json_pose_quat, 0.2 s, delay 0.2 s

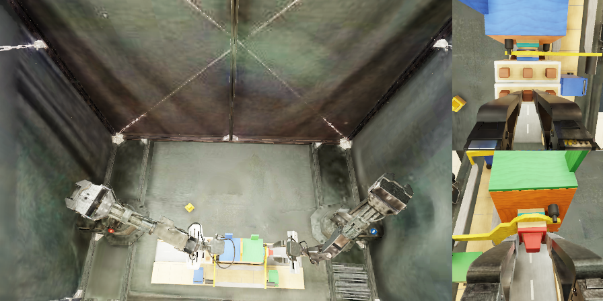R -122 -167 114, 1 87 -49, 100 -1 0, 30. L -121 110 142, 0 -20 -98, -100 0 0, 13. Camera -224 7 1240, 44 1 -90, 3 -100 0
{"right": {"position": [-0.122, -0.167, 0.114], "rotation": [0.355, -0.613, -0.607, -0.360], "gripper": 0.030}, "left": {"position": [-0.121, 0.110, 0.142], "rotation": [0.073, 0.704, -0.703, 0.072], "gripper": 0.013}}

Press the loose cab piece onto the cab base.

{"right": {"position": [-0.118, -0.172, 0.105], "rotation": [0.344, -0.620, -0.610, -0.353], "gripper": 0.000}, "left": {"position": [-0.120, 0.117, 0.130], "rotation": [0.071, 0.705, -0.703, 0.053], "gripper": 0.000}}
